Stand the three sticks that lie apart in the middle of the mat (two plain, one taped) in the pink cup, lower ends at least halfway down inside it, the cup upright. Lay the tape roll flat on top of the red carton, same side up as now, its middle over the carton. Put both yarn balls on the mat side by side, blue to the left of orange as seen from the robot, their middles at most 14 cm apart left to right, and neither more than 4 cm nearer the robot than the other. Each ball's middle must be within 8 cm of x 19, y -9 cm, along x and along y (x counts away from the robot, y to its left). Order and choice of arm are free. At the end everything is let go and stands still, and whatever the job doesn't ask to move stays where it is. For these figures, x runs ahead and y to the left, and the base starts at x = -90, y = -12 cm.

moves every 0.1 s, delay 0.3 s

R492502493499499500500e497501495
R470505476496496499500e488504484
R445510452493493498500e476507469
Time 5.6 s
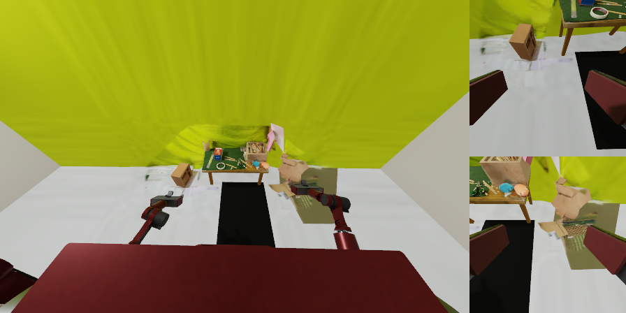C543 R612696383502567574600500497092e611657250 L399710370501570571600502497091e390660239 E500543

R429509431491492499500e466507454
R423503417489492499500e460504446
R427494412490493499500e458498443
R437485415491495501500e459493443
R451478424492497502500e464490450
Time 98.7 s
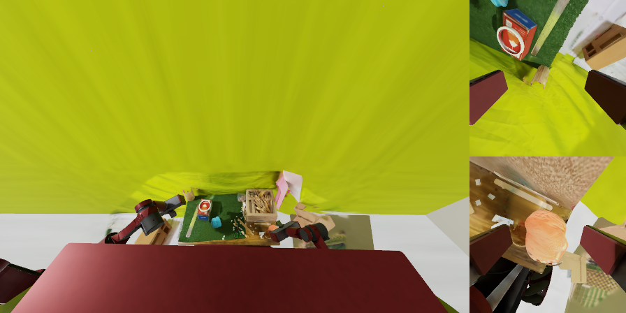C543 R565733325484592537592500540084e609660226 L415687340501591542412521457091e365654258 E500543

R499508500
R500508500
R500509500
R500509500
R500508500
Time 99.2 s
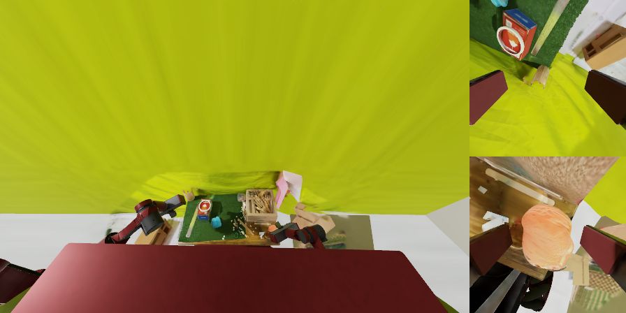C543 R565738324484592537592500540084e609660226 L415687340501591542412521457091e365654258 E500543

R500508500
R499507500
R499504501
R500501501500500500460
R500500500500500500460
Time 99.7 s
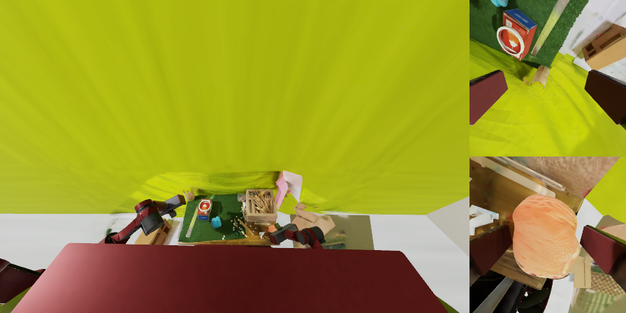C543 R565742324485592537592500540084e608660227 L415687340501591542412521457091e365654258 E500543

R500500500500500500481
R500500500500500500482
R499500500500500500482
R500500500500500500482
R500486500
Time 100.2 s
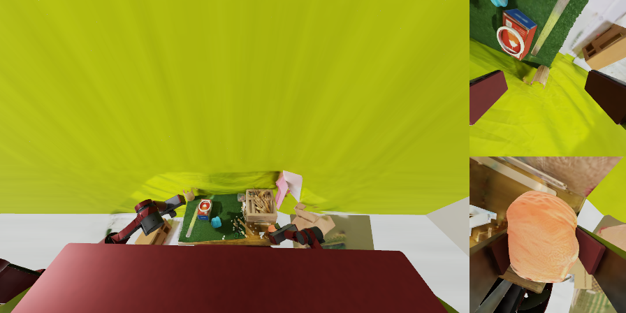C543 R565743325485592537592500540059e608660227 L415687340501591542412521457091e365654258 E500543

R500473500
R489464496500498500490
R478460492500496500490
R467465489500495500490
R460470486500494500490
R457471486500493500490
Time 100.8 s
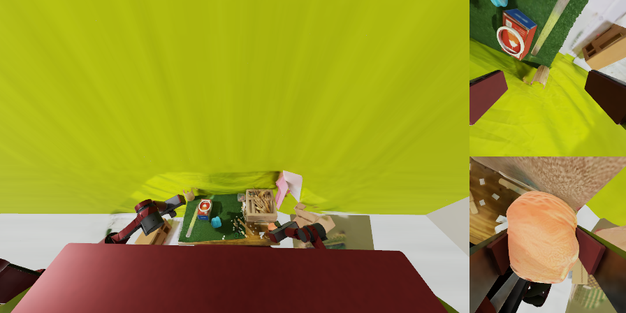C543 R561731324483592536591500542059e607660227 L415687340501591542412521457091e365654258 E500543

R458471486500493501490
R469478490501495501490
R477485493501497500490
R488493497
R497498500
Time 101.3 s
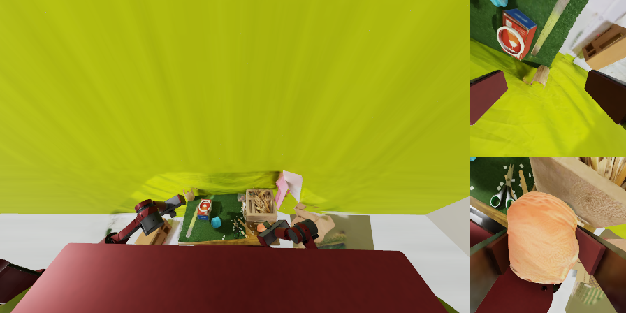C543 R541715317479591534585500552059e599661227 L415687340501591542412521457091e365654258 E500543

hold
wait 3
R496501501499499500490e499500504
R486506505499498501490e494501510
R473512511499496502490e489501517
R461517515499495503490e483500525
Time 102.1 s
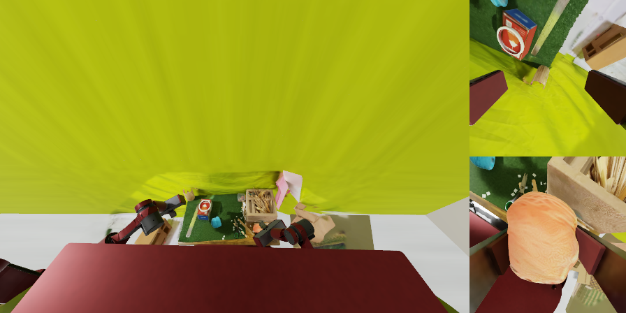C543 R536712316478591534584500554059e595661228 L415687340501591542412521457091e365654258 E500543

R452519519499494504490e479499531
R448521519499492503490e476497536
R446521520500492502490e473494539
R448521520500492501490e472491540
R453522519500493500490e472489540
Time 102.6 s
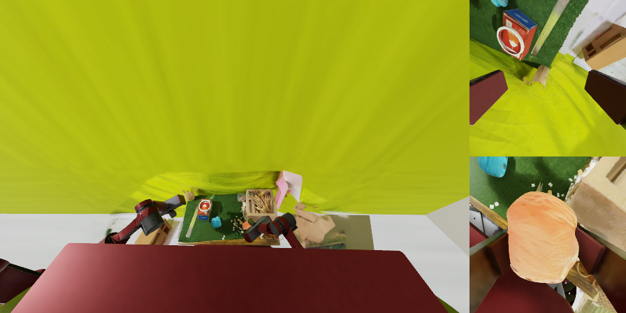C543 R518721323472591530579505561059e588661240 L415687340501591542412521457091e365654258 E500543

R459518520501493499490e473487538
R468516519502494498490e475486534
R476514519502496497490e478486530
R482511516502496497490e481487524
R490508512502497498490e487490517
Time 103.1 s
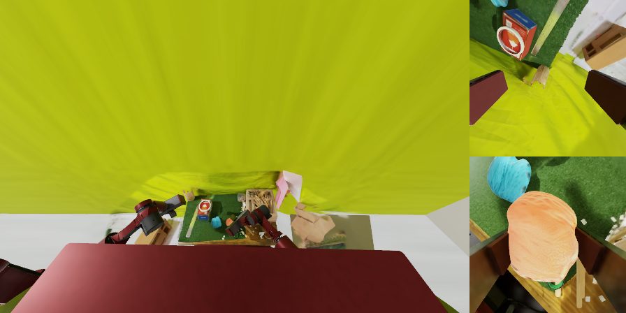C543 R494733334468591526570504572059e574656260 L415687340501591542412521457091e365654258 E500543

R495503508e493494510
R498501504e496497504
hold
hold
hold
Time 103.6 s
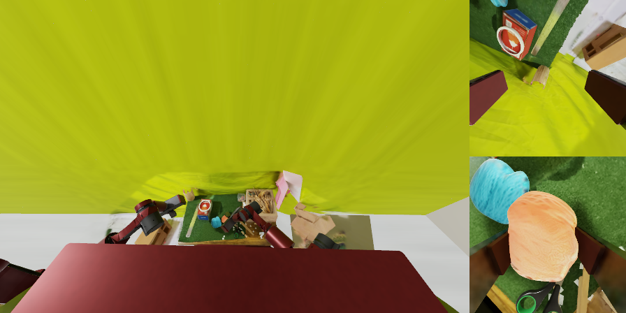C543 R487738340470591527566500575059e567651270 L415687340501591542412521457091e365654258 E500543

hold
R500503500
R500507500
R500508500
R500506500
R499504500
R499503500
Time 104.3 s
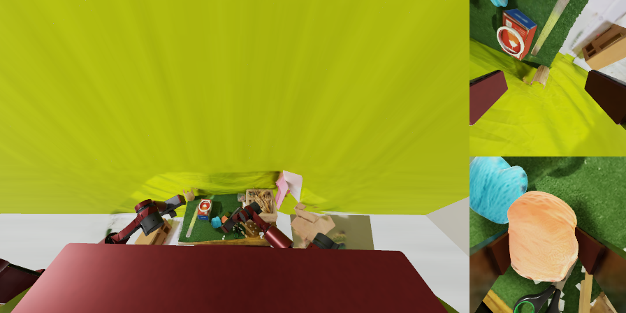C543 R487740341470591527566500575059e566650270 L415687340501591542412521457091e365654258 E500543

R500502500500500499519
R500500500500500499519
R500499500500500500505
hold
hold
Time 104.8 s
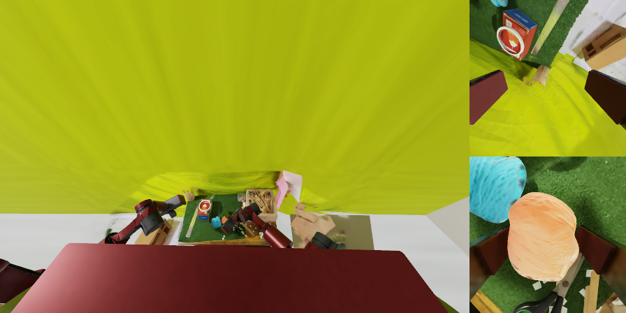C543 R487741341470592527566500575074e565650271 L415687340501591542412521457091e365654258 E500543

hold
R500488500
R500476500
R509467496
R516460492
R523460490500500500508
R529464488500500500508
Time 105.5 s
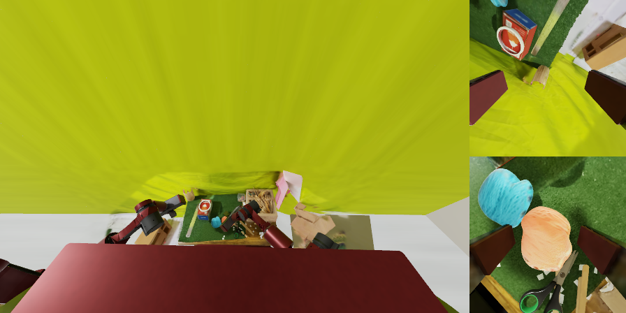C543 R486734340469591527566500575077e568651270 L415687340501591542412521457091e365654258 E500543

R529465487500500500507
R530466487500500500506
R522475490
R514482494
R508492497
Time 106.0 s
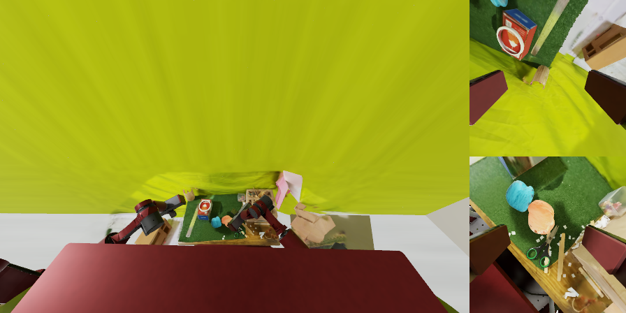C543 R499713334470591527566500575089e581656264 L415687340501591542412521457091e365654258 E500543

R502498499
hold
hold
hold
hold
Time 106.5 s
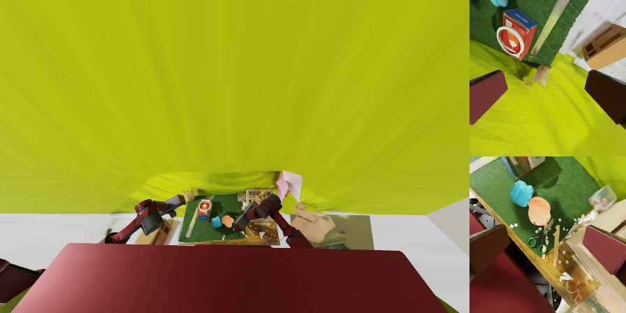C543 R504707332469591527566500575090e586657263 L415687340501591542412521457091e365654258 E500543

hold
hold
hold
hold
hold
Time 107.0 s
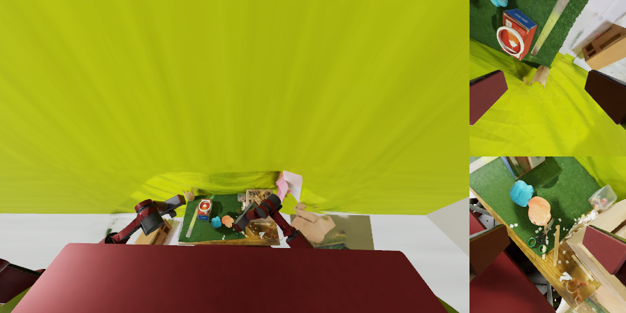C543 R505707332469591527566500575090e586657263 L415687340501591542412521457091e365654258 E500543

hold
hold
hold
hold
